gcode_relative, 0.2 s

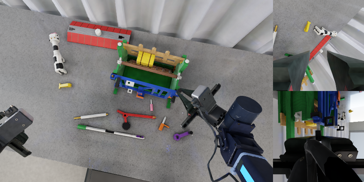R 453 -138 198, 50 78 -37, -84 54 0, 13. L 290 315 258, 64 13 -75, 51 66 55, 33. Camera 311 -16 768, 21 3 -98, 18 -98 1

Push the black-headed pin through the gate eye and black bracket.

T1 G91 G1 X0.2 Y-0.5 Z-7.0 A0.0 B0.0 C0.0 S0.0
T2 G91 G1 X0.0 Y0.0 Z0.0 A0.0 B0.0 C0.0 S33.7
